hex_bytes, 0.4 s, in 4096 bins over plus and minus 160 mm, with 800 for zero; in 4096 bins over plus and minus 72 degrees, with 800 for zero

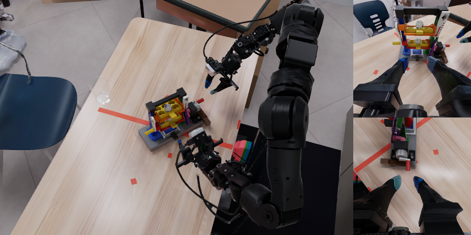R 126 1053 804, -55 76 -34, -54 -2 84, 28. L 34 989 555, -50 33 80, 85 0 53, 39. Camera 1151, 0 84 54, 100 0 0

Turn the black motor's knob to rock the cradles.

7FF802803800800800AD280080080080080080090B
